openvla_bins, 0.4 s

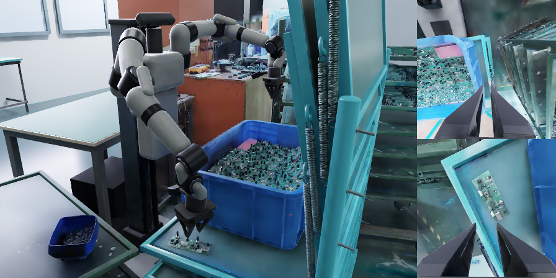R -44 263 977, -9 88 47, 77 -23 59, 39. L 299 -197 1569, 3 93 36, 62 -30 72, 14. Camera 666, 0 -94 -34

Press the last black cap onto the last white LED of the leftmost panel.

128 128 128 128 128 128 115 128 128 128 128 128 128 38
